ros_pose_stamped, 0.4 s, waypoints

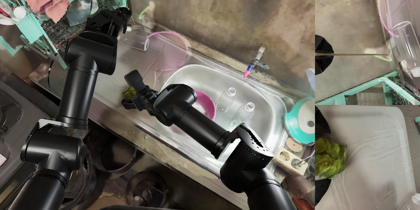R 589 105 133, 51 46 -73, 68 -74 0, 77. L 799 113 385, 86 -33 -39, 46 84 29, 3. Camera 136 -13 986, 43 1 -90, 2 -100 0
right_pose: {position: {x: 0.5894, y: 0.1052, z: 0.1334}, orientation: {x: -0.867, y: -0.337, z: -0.343, w: 0.133}}
right_gripper: {position: 0.0766}
left_pose: {position: {x: 0.7995, y: 0.1130, z: 0.3849}, orientation: {x: 0.281, y: 0.786, z: -0.015, w: 0.550}}
left_gripper: {position: 0.0033}

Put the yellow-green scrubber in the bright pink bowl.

right_pose: {position: {x: 0.5902, y: 0.1039, z: 0.1335}, orientation: {x: -0.867, y: -0.337, z: -0.343, w: 0.132}}
right_gripper: {position: 0.0297}
left_pose: {position: {x: 0.8005, y: 0.1141, z: 0.3869}, orientation: {x: 0.279, y: 0.785, z: -0.015, w: 0.552}}
left_gripper: {position: 0.0000}
